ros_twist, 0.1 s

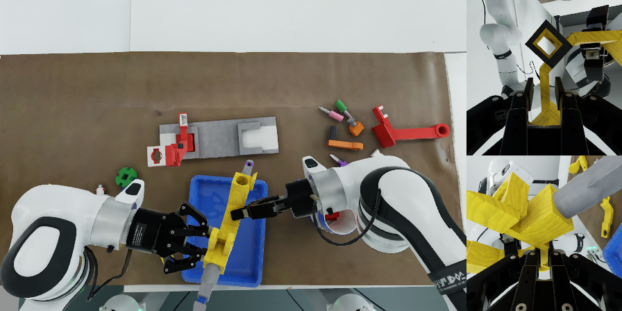R 398 -5 302, -24 96 -14, 5 -13 -99, 11. L 343 35 352, -25 -95 -16, 96 -27 11, 30. Camera 459 2 858, 12 0 -99, -1 -100 0

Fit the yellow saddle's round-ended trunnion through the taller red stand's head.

right_twist: {linear: {x: 0.004, y: -0.001, z: -0.004}, angular: {x: -0.02, y: -0.01, z: 0.01}}
right_gripper: {position: 0.000}
left_twist: {linear: {x: 0.000, y: 0.000, z: 0.000}, angular: {x: 0.00, y: 0.00, z: 0.00}}
left_gripper: {position: 0.030}
